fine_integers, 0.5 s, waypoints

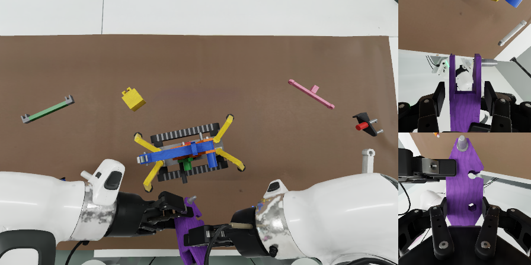R 289 2 302, -35 69 -64, -25 -72 -64, 55. L 326 38 278, -25 -73 -64, 58 -64 51, 53. Camera 462 0 748, 11 0 -99, 0 -100 0
28892,186,30239,-23178,1354,5456,5472,32561,3781,27831,22586,6108,-6119,5303

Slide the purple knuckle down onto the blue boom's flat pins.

28890,186,30237,-23171,1331,5487,1441,32428,3879,28003,22679,6028,-6027,5326
